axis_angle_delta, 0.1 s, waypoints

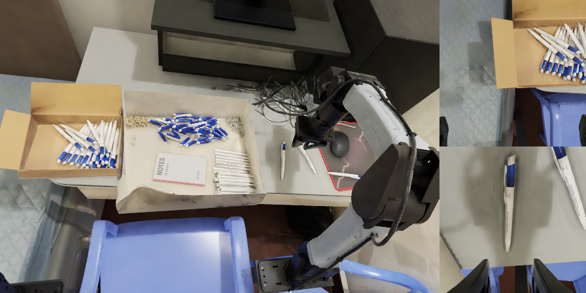R 330 -380 112, -3 5 -100, -20 -98 -4, 34. L 279 379 294, 46 -1 -89, -1 -100 1, 98. Camera 5 0 715, 46 -20 -87, -10 -98 18

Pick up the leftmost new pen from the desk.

right position: 0.5 0.4 -4.0; rotation: 0.10 0.89 -0.44 8.1; gripper: 3.3
